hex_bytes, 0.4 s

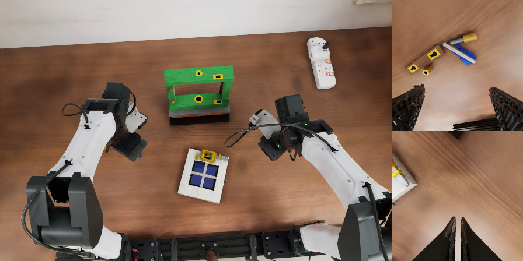R 208 818 272, -18 96 22, 75 -1 67, 6. L -224 812 260, -11 99 -1, 86 9 -49, 90. Camera 909, 0 93 36, 100 1 0

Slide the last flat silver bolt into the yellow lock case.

7CEA1E6FF6F7841B53F388FD8228717F3685AF6000
